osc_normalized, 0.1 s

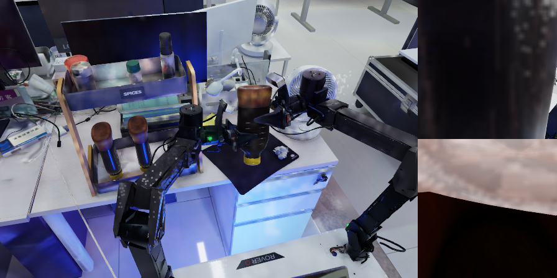R 293 -30 368, -2 100 -4, 94 0 -33, 88. L 282 -26 307, -6 -100 -5, -92 4 39, 56. Camera -286 236 867, 71 -17 -69, -24 -97 0

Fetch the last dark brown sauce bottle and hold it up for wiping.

[0.000, -0.014, 0.000, -0.003, -0.001, -0.006, -0.99, -0.006, -0.005, -0.010, 0.009, 0.015, -0.013, 0.64]
